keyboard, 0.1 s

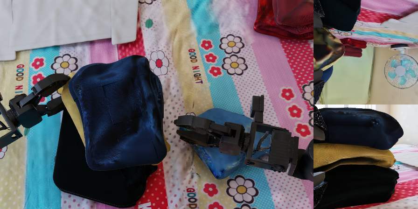R 55 692 272, -94 17 30, 16 99 -5, 52. L -235 691 396, 78 8 62, 6 -100 6, 62. Camera 819, 0 90 44, 100 0 0

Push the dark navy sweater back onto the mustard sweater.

R> a6 r5 w1 i1 q1 j1 L> x36
